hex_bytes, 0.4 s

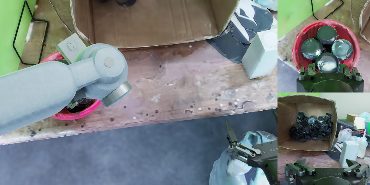R 241 816 329, -21 28 94, 98 0 22, 103. L -140 891 417, -24 93 28, 77 0 64, 60. Camera 967, 0 90 43, 100 0 0

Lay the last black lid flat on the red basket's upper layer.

8008008008008008000007D77FE8897FF80A8008EF
